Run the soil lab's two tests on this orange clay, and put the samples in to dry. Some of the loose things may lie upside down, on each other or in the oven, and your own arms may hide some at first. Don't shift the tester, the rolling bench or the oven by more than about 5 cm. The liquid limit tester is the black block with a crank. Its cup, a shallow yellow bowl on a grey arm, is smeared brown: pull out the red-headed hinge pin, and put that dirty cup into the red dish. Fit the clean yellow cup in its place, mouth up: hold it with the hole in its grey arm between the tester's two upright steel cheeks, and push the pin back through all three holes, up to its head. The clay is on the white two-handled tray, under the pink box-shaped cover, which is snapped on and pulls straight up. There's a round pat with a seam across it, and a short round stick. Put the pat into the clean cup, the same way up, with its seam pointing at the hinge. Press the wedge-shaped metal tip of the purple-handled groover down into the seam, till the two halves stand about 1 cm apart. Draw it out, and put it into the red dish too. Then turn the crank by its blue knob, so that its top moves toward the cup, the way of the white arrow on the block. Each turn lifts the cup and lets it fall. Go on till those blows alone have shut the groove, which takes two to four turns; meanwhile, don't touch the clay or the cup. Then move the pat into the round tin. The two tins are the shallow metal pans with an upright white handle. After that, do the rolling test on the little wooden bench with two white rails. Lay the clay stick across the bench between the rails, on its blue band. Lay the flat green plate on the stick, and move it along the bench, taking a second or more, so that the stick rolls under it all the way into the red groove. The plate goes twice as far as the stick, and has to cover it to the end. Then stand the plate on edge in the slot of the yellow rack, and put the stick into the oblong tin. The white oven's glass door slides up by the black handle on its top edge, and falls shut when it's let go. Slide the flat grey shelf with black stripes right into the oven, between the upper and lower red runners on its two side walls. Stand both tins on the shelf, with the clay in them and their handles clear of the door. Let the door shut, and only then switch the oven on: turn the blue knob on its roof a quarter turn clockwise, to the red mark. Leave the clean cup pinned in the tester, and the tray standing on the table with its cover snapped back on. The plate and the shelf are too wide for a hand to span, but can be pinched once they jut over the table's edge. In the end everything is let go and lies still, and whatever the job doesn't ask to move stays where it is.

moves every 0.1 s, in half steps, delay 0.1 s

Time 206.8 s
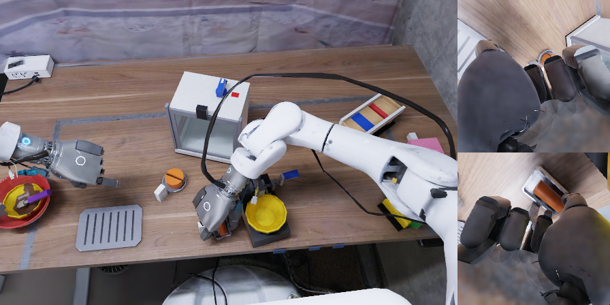C557 R496713329513599504595486527026e584626318 L420687350495597525599502511058e384607267

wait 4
R496472500 L500502498496488498490
R492444497 L500504496494478495490
R486418515506504505516 L495510493490470495500
R489406527511506505516 L491512489489464495500
R488398553519512510509 L491514489487458493500
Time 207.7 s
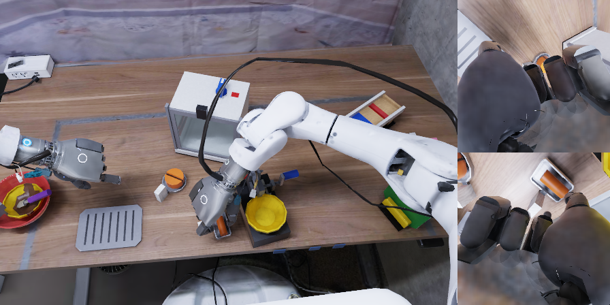C557 R495701329513599505596487526037e586623319 L422687350495598520596499527050e383608265

R484392573525518515500 L489518487485454492500
R485394583526522517500 L488520485485452492500e488488459
R485394583526520519500 L488522485485452492500e487480454
R485396585528520519500 L484524480483454494500
R485394587528522519500 L488524479483454494500
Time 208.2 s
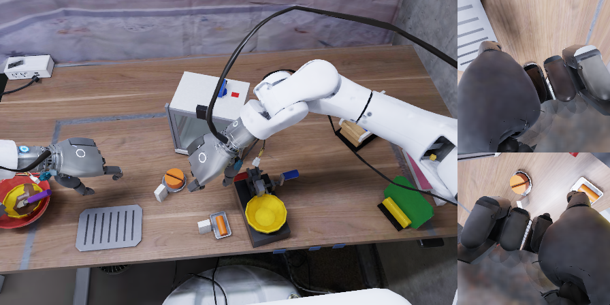C557 R491676348502597523600496508041e596614319 L422688349499600508577495564050e381607256

R485394583528522519500 L492524479483454492500
R487396585528522519500 L493524475483456492500
R485406581526520517500 L495524475483456492500
R486412575524518517500 L499526476483454492500
R489442561519514512500 L503532470481452490500
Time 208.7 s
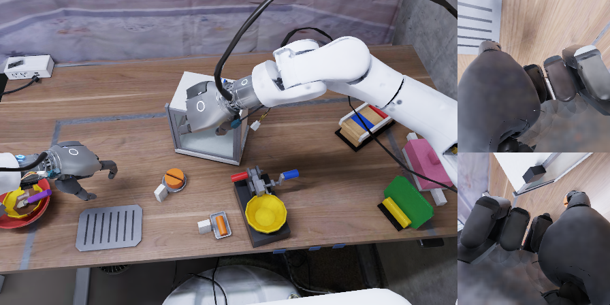C557 R487650370494588547599513489041e602610317 L421690349508600497542500591050e380605245

R492468553513510509500 L503530468481450490500
R495490530506504505500 L505530468479450490500e506524446
R499498510 L508530467479452488500e510550445
L513526473483454486500
L510516483485454486500
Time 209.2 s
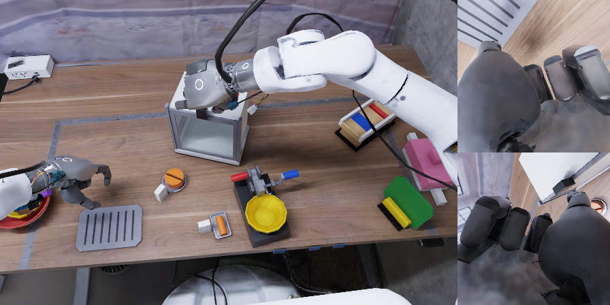C557 R486646377493585553598517486041e602610318 L421694345518598489505510599050e382610235

L509514487487458489500e520566464
L509514491489460491500e523574470
L514522500493470489500
L512532501497482492500
L506526501498490496500
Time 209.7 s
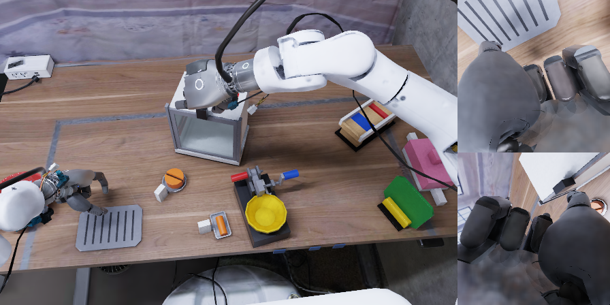C557 R486646377493585553597517486041e602610318 L422699343530594487475521594050e385622228

L502512500e506516497
L500500502
hold
hold
hold
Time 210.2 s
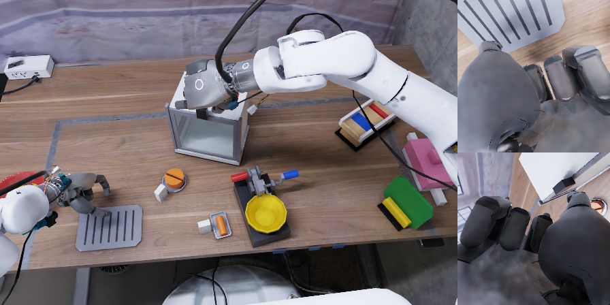C557 R486646377493585553597517486041e602610317 L422702343532594488472522593050e387625228

hold
L500512500
L500528500
L498540498
L498544498
L498538500
L500532500
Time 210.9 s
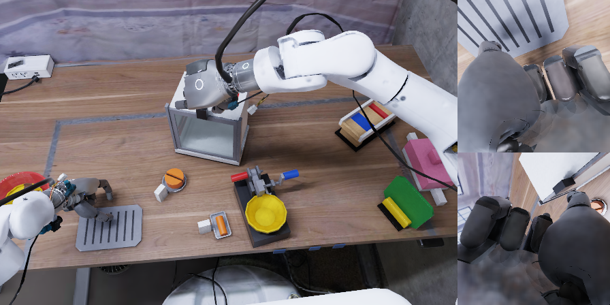C557 R486646377493585553597517486041e602610317 L422709343532594488472522594050e387627229

L500522502
L500518500
L498510500
L498504500
hold
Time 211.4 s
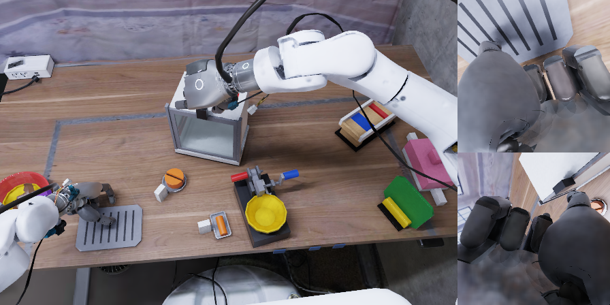C557 R486646377493585553597517486041e602610317 L422713343532594488472522594050e388629229

hold
L499502490
L500504480
L503508468
L504512460
L503512452
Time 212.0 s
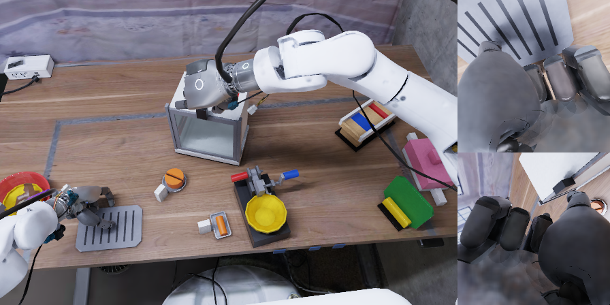C557 R486646377493585553597517486041e602610317 L422714340532594489472521594050e388628226

L504516446
L504516460
L504514460
L507510456
L507510458
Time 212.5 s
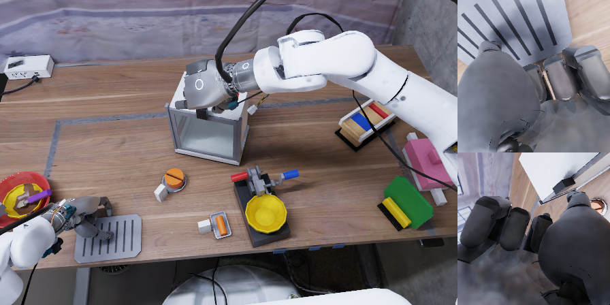C557 R486646377493585553597517486041e602610317 L422714333531594490472519594050e388626219

L506510464
L503510468
L505508470
L505508472
L505512474
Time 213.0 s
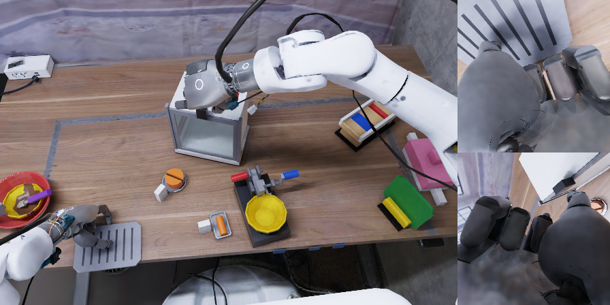C557 R486646377493585553597517486041e602610317 L423714327531594489472520594050e389624215

L505516474
L505516474
L505514476
L504512478
L504512482
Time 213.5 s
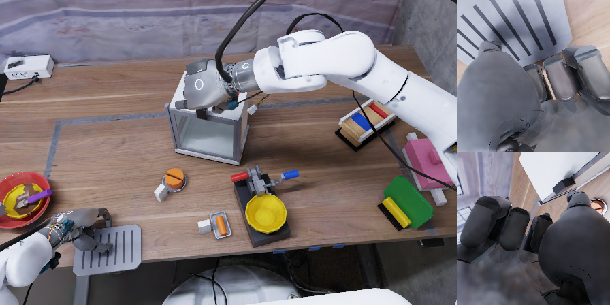C557 R486646377493585553597517486041e602610317 L423714326531594490472519594050e389624213

L504512482
L500500500500500500500
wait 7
L501502494
L501502490
L501502488
L502502486
L501502490
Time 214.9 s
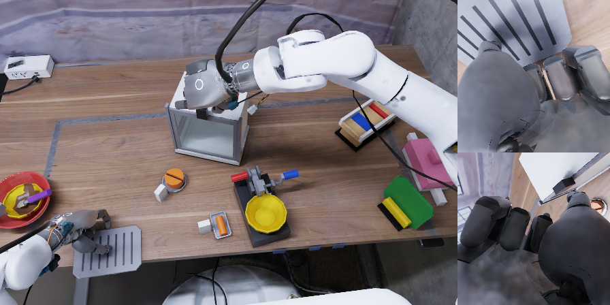C557 R486646377493585553597517486041e602610317 L423714324531595490472519594050e390624211

L503502494
L502488500
L501476506
L499456510
L499442510
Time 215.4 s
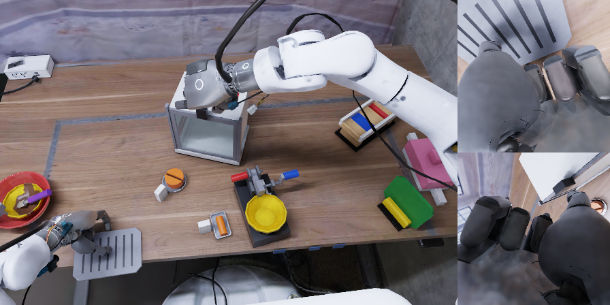C557 R486646377493585553597517486041e602610317 L423712324532594489472520594050e390623210

L504456498501494490485
L509478489500488480485
L511488477499480470495
L511488473498476464500
L514486467496474459500
